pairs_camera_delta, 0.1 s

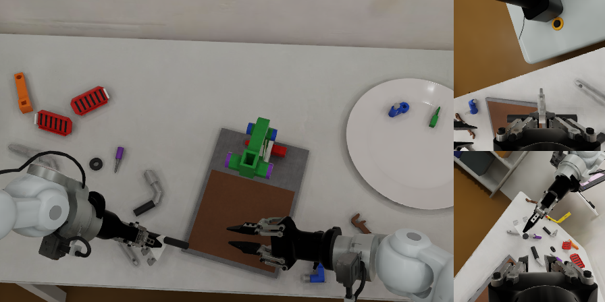R 12 155 990, -90 -5 44, -10 -94 -31, 29. L -135 178 1037, 55 37 75, -78 -10 62, 12. Camera 1092, 0 -42 -91

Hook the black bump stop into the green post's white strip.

R: position x=-28 y=+3 z=+8 rotation rx=+5.8 ry=+0.2 rz=-5.6 grip=-1 | L: position x=+0 y=+0 z=+0 grip=-12
